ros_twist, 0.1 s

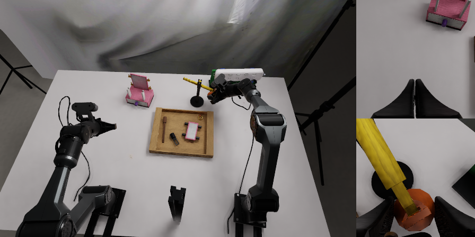R 537 -155 81, 37 54 -75, 79 -61 -5, 43. L 255 324 227, 62 6 -78, 10 -100 -1, 0. Camera -119 -6 930, 51 2 -86, 5 -100 0

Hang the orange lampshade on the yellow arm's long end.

right_twist: {linear: {x: 0.001, y: -0.008, z: 0.000}, angular: {x: 0.00, y: 0.00, z: 0.00}}
right_gripper: {position: 0.000}
left_twist: {linear: {x: 0.000, y: 0.000, z: 0.000}, angular: {x: 0.00, y: 0.00, z: 0.00}}
left_gripper: {position: 0.000}
